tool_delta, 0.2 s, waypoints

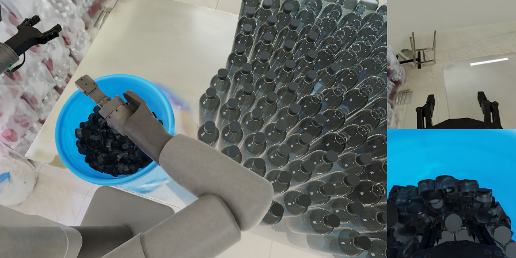R -267 731 315, -37 87 34, 67 0 75, 37. L -442 568 556, 42 21 88, 90 0 -43, 72. Camera 799, -1 93 36, 100 1 0

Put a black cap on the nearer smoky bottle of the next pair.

R496499505500500500499
